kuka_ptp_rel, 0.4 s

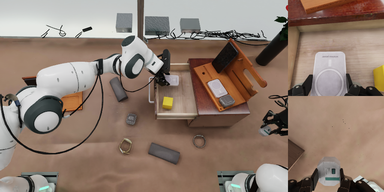R joints -19 -24 -11 -163 4 125 17, 260 -639 151, -15 22 -96, -75 -66 -4, 44. L joints -27 59 -30 -63 -6 140 60, 549 -156 166, -7 -62 -78, -100 9 1, 66. Camera 14 7 1021, 45 -3 -89, -1 -100 2

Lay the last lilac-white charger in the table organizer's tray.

R: PTP_REL {A1 3.28, A2 -4.59, A3 2.63, A4 3.18, A5 0.80, A6 -7.86, A7 0.04}
R: GRIP(4.0)
L: PTP_REL {A1 0.21, A2 -0.26, A3 -0.12, A4 -0.65, A5 -0.34, A6 0.28, A7 0.03}
L: GRIP(25.5)
